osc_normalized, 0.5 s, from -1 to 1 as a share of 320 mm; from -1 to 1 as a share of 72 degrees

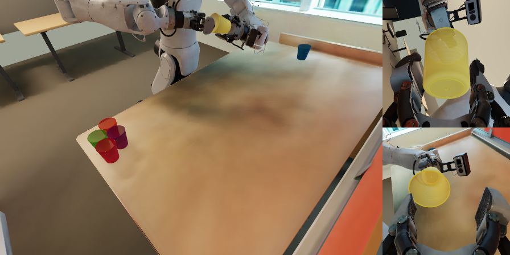R 381 -161 388, 36 91 -19, 91 -39 -15, 90. L 370 -74 347, -17 -89 42, 2 42 91, 64. Camera 985 -779 616, -59 46 -67, 67 74 -8

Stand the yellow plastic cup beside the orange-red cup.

[-0.067, 0.009, 0.008, 0.067, 0.155, 0.017, -0.50, 0.000, 0.000, 0.000, 0.000, 0.000, 0.000, 0.10]
